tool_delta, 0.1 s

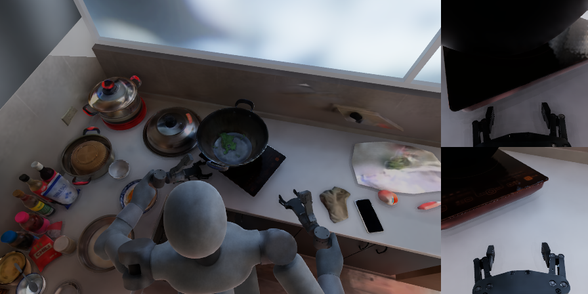R 292 1192 467, -32 37 87, 94 0 35, 70. L -105 1218 626, 84 36 39, 44 -5 -90, 70. Camera 1235, -2 85 53, 100 3 0

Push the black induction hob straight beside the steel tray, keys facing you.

R500500500500500500500 L499501499500500500501
